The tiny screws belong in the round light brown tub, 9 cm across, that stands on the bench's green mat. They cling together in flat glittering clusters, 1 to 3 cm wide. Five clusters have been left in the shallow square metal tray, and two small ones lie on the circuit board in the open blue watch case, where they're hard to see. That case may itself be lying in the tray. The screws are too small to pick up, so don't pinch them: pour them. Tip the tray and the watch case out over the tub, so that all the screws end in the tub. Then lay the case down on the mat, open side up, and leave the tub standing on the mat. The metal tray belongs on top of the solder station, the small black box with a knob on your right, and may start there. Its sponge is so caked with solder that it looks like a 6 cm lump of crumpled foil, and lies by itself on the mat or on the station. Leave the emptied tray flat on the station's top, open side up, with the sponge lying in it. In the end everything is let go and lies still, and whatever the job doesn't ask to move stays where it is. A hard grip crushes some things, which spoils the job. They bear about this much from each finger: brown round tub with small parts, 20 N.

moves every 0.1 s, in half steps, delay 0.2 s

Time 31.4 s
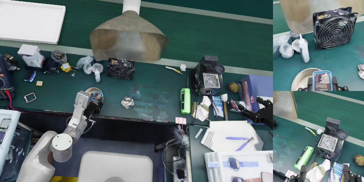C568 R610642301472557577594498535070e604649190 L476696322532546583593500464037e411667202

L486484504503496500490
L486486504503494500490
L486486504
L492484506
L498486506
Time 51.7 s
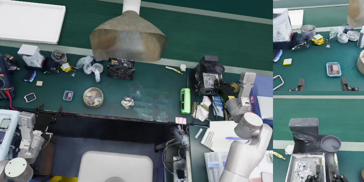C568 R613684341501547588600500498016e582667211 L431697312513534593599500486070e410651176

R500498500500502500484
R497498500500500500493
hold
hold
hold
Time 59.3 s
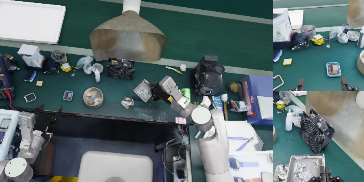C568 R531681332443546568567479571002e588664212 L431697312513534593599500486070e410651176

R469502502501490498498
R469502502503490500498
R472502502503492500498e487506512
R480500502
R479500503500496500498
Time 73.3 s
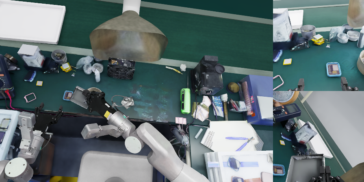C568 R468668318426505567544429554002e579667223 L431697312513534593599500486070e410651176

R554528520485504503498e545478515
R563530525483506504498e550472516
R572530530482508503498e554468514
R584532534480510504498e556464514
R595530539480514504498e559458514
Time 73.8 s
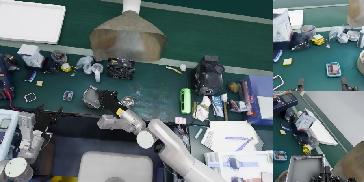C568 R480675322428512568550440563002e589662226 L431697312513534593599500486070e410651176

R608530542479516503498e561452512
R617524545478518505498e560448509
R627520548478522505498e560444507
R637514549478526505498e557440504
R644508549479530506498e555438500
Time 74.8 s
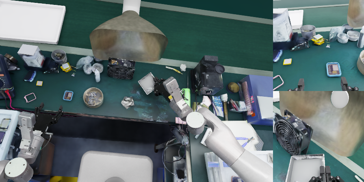C568 R543685342457535583582477552002e616636227 L431697312513534593599500486070e410651176

R653474520488536508498e531438479
R647470512491536508498e525442477
R640468506494536508498e521446476
R628468501494534508498e517450477
R613468497495530509498e514454478
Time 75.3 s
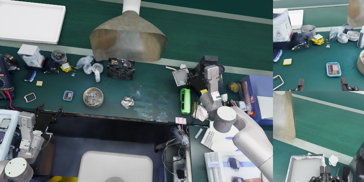C568 R581680346482543588597491524002e624621222 L431697312513534593599500486070e410651176

R602468495496526507498e511460478
R587472493498522506498e508468481
R569476493499518504498e506474484
R551482493500514503498e503482490
R531488498502508501498e502490494
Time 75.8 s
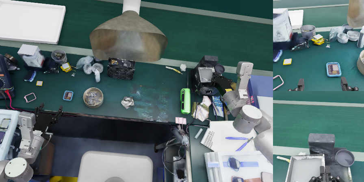C568 R605674345500547588600499501002e627611217 L431697312513534593599500486070e410651176

R513494500e501496498
R504498501
R503498503
R503496503
R502496501
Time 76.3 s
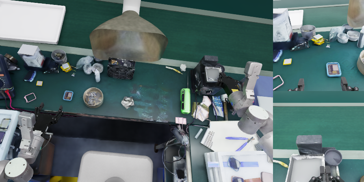C568 R611673344503547588600500496002e627609216 L431697312513534593599500486070e410651176

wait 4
R502510501
R502518501
R500526500
R498524499
R498522499
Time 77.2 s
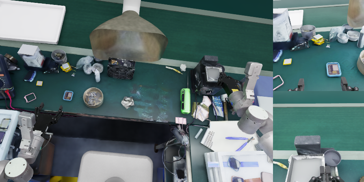C568 R611674344504546589600500496002e627609216 L431697312513534593599500486070e410651176

R498520499
R498520499
R498518499
R498516499
R498516499
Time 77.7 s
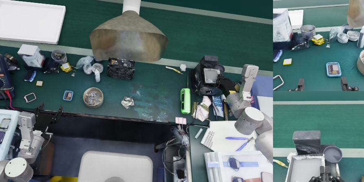C568 R611678344504546589600500496002e627611217 L431697312513534593599500486070e410651176

R498514499
R498514499
R500514500
R498514499
R498512499
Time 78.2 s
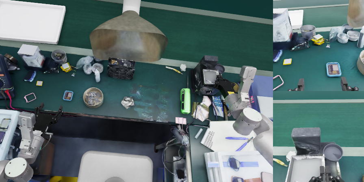C568 R611680344504546589600500496002e627612218 L431697312514534593599500486070e410651176

R498512499
R498514499
R498514499
R498514499
R498512499
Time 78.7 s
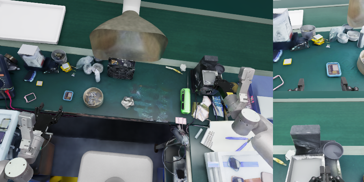C568 R611683344504546589600500496002e626613218 L431697312514534593599500486070e410651176

R498510499
R498508499497498500514
R498506499497498500511
R501502498500500500508
hold
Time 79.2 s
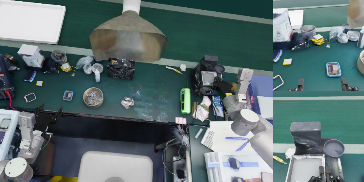C568 R611684344503547588600501496008e626614219 L431697312514534593599500486070e410651176

hold
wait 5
R500496494
R501492490
R497484485
R496480480
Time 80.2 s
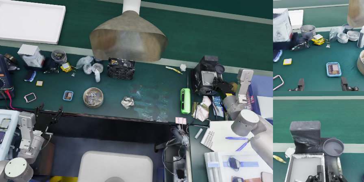C568 R611684343503547588600500496012e626613218 L431697312513534593599500486070e410651176

R493478478
R493478478
R496486486
R493486486500500500540
R487482484500500500540
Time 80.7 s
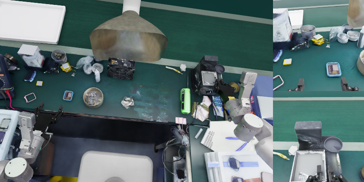C568 R610680339503547588600500496012e627609214 L431697312513534593599500486070e410651176

R483480483500498500540
R483480483500500500526
R484480481500500500514
R482480482502498501505
R486482483
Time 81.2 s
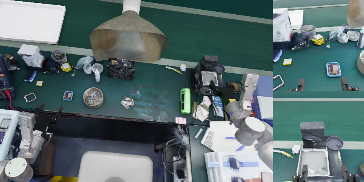C568 R608676334504547588600500496066e628605211 L431697312513534593599500486070e410651176

R486484483
R483484483
R482482482
R482482482
R482482482
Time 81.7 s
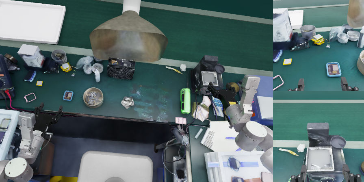C568 R604671330503547588600500497069e628600208 L431697312514534593599500486070e410651176

R482482482
R482482482
R488488490
R494494498
hold
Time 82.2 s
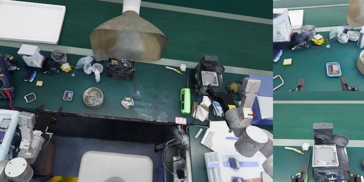C568 R600667326503547588600500497069e628597206 L431697312514534593599500486070e410651176

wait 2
R493504502499500502500e500506503
R479522506493502505500e501520514
R454546511485500511500e502542531
R426564516480496514500e501558548
R398574518476492513500e494572566
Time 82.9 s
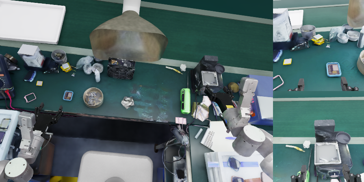C568 R597671326503550586600502496069e628599208 L431697312514534593599500486070e410651176

R365578516471486512500e486578585
R338572514470480511500e475578600
R319558509468472507500e462570612
R310544498470464501500e450560618
R311526491475458495500e440546620
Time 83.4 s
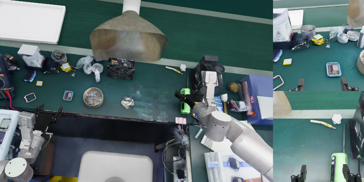C568 R568691327490572569599511503069e624616226 L431697312514534593599500486070e410651176

R322514480478456489500e431532615
R340502474483456486500e428518607
R365494474489458485500e429506592
R394492476493464484500e436500575
R425490483496472486500e451496555
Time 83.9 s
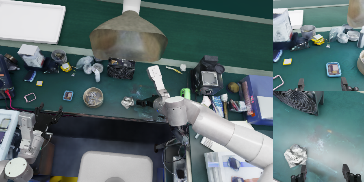C568 R527698321477587544593506536069e610625252 L431697312514534593599500486070e410651176

R454492490498482493500e469496534
R480496499500492497500e487498512
R494500500
hold
hold
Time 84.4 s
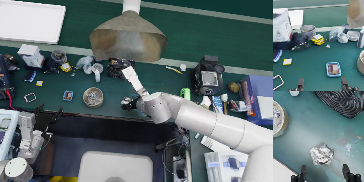C568 R514697318478590537586500551069e600625263 L431697312514534593599500486070e410651176

hold
R495510506
R492520512
R490526512
R489526509
R491522508
R492522506
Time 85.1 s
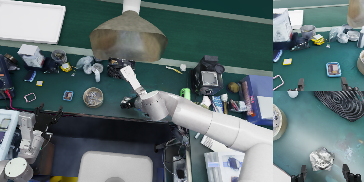C568 R512700320478590538586500551069e598626264 L431697312514534593599500486070e410651176

R493522505
R495520503
R496518505
R496518505
R495516503
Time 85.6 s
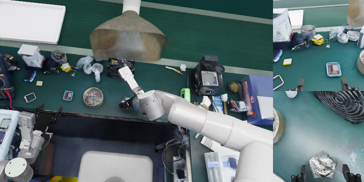C568 R511705322478590537586500551069e596628265 L431697312514534593599500486070e410651176

R495516503
R495514503
R496512502
R497510500
R497510500
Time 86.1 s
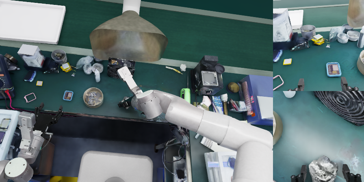C568 R510708324478590537586500551069e594629266 L431697312514534593599500486070e410651176

R497510500
R497510500
R498510499
R498510499
R498512499
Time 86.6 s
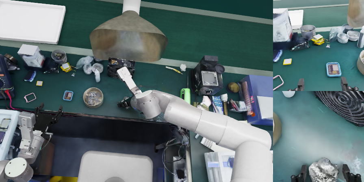C568 R510710324478590537586500551069e593630266 L431697312514534593599500486070e410651176

R498512499
R500512497
R500510497
R498510499
R498508499
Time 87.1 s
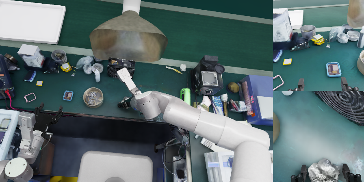C568 R510712324478590537586500551069e593631266 L431697312514534593599500486070e410651176

R500506497
R501506496
R501506496
R501506496
R501506496
R501506496
R501506496
R501506496
R501506496
R501506496
R501506496
R501506496
R501504496
R501500496
R501500496500498500479
R501502496500498500479
R504502498500500500486
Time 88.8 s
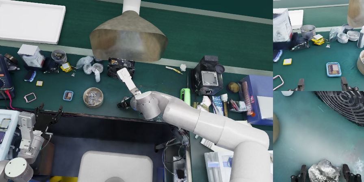C568 R509712324477590538586500552066e593631266 L431697312514534593599500486070e410651176

R504504498498500499495
R504504498498500499495
R504504498498500499495
R504504498498500499505
R504504498
R504504498
R504504498
R504504498
R504504498
R504504498
R504504498
R504504498
R504504498
R504504498
R504504498
R504504498
R504494498
R504484498
R500474500
R495464506
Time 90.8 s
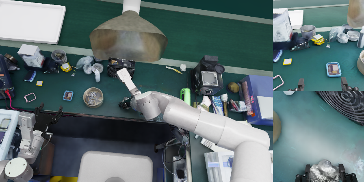C568 R510712324477590537585500552054e593631266 L431697312514534593599500486070e410651176

R496460507
R496460507
R496460507
R496462507
R496462507
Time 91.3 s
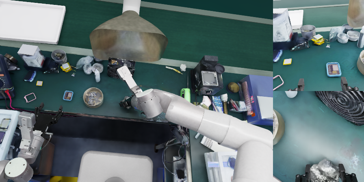C568 R510705323478591536586500552054e594628266 L431697312514534593599500486070e410651176

R498462506
R496460507
R496460507
R496460507
R498460506
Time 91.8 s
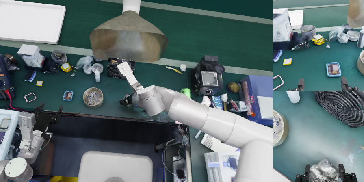C568 R510698323478591536586500552054e595626267 L431697312514534593599500486070e410651176

R498460506
R496460507
R495472506
R496484505
R497492503
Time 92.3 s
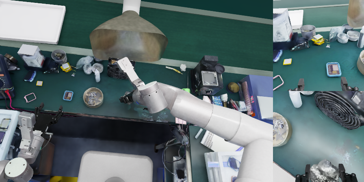C568 R510691323478590536586500552054e596623267 L431697312514534593599500486070e410651176

R497492503
R496492505
R496492505
R497494503
R499496502
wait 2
